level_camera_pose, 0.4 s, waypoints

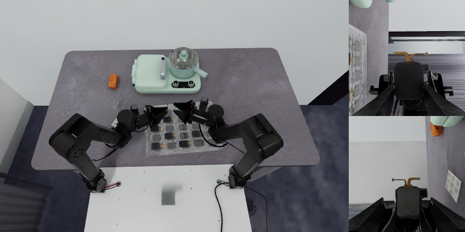R 18 744 445, -92 2 40, 1 100 -3, 55. L -29 747 432, 88 2 47, 2 -100 1, 34. Camera 916, 1 88 48, 100 -2 0
R505686361408502540501600497055 L493687358588502547502400501034

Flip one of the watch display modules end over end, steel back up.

R503685363409500542499600499056 L492686358588501547501400500028
